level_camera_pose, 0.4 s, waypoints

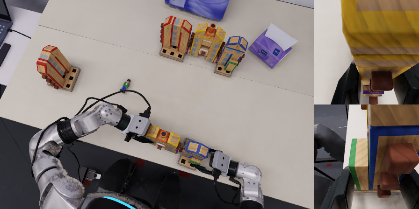R 130 811 61, -85 41 32, 36 2 93, 47. L -14 758 123, 76 57 -30, -36 -1 -93, 31. Camera 857, 0 96 29, 100 0 0
R533703265415541532536502593047 L497690281576557470464499407031

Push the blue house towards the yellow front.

R532703265415541532536501593004 L497690281576558470465498406000
